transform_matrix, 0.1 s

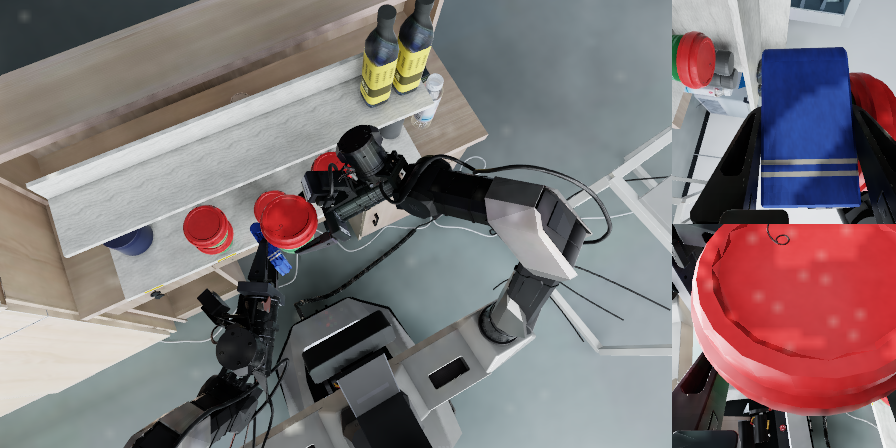R 311 -25 408, 9 92 -39, 97 -17 -16, 75. L 298 37 395, 84 -54 -7, 14 9 99, 49. Camera 99 14 1117, 25 -14 -96, -48 -88 0
right matrix: 0.213 0.973 0.092 0.311 0.360 -0.166 0.918 -0.025 0.908 -0.162 -0.385 0.408; gripper: 0.075
left matrix: 0.526 0.143 0.838 0.298 0.837 0.087 -0.540 0.037 -0.150 0.986 -0.074 0.395; gripper: 0.049

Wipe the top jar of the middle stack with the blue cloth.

right matrix: 0.208 0.975 0.076 0.309 0.361 -0.149 0.920 -0.024 0.909 -0.164 -0.383 0.408; gripper: 0.058
left matrix: 0.707 0.164 0.688 0.318 0.684 0.085 -0.724 0.041 -0.177 0.983 -0.052 0.392; gripper: 0.032
